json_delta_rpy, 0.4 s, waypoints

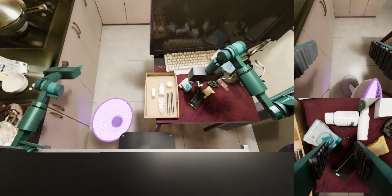R 462 -299 95, 15 2 -99, 1 -100 -2, 39. L 559 452 113, 76 -1 -65, -1 -100 1, 80. Base. Camera 59 -2 842, 37 0 -93, 0 -100 0

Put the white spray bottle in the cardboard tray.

{"right": {"position": {"x": 6.0, "y": -48.0, "z": 0.0}, "rotation": {"roll": -0.4, "pitch": -1.0, "yaw": 0.0}, "grip": 0.50}, "left": {"position": {"x": 0.1, "y": 0.4, "z": -0.1}, "rotation": {"roll": 0.1, "pitch": -0.1, "yaw": -0.1}}, "base": {"forward": 0.0, "left": -0.1, "turn_left": 0.0}}
